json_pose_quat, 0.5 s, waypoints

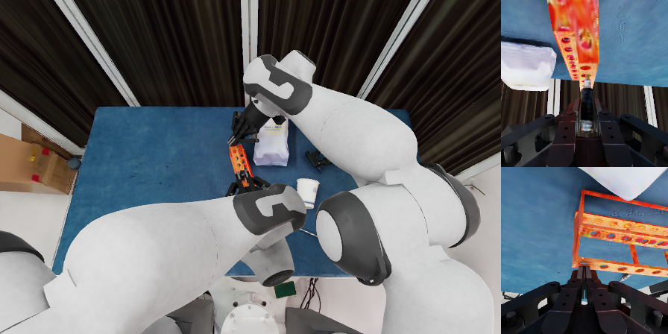R 589 99 110, -38 56 -74, -83 -56 0, 1. L 461 56 134, 83 31 -47, -35 94 0, 14. Camera 183 15 879, 38 3 -92, 8 -100 0
{"right": {"position": [0.589, 0.099, 0.110], "rotation": [0.170, -0.824, 0.435, 0.322], "gripper": 0.001}, "left": {"position": [0.461, 0.056, 0.134], "rotation": [0.505, -0.153, 0.845, 0.090], "gripper": 0.014}}

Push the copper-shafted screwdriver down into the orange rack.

{"right": {"position": [0.588, 0.098, 0.099], "rotation": [0.166, -0.826, 0.438, 0.316], "gripper": 0.000}, "left": {"position": [0.462, 0.055, 0.127], "rotation": [0.492, -0.129, 0.853, 0.121], "gripper": 0.000}}
